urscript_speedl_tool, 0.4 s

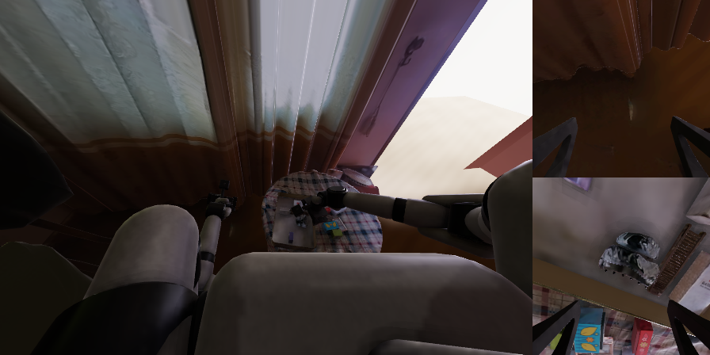R 217 642 367, -3 100 2, -29 -2 96, 82. L -221 644 464, -14 69 71, 97 22 -3, 89. Base. Camera 722, 0 72 70, 100 0 0

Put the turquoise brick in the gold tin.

speedl(in_tool([-0.043, -0.028, 0.000, 0.03, -0.01, -0.69]), a=5) # right
rq_move(21) # right
speedl(in_tool([0.000, 0.000, 0.000, 0.00, 0.00, 0.00]), a=5) # left
rq_move(1) # left
set_base([0.000, 0.000, 0.000])
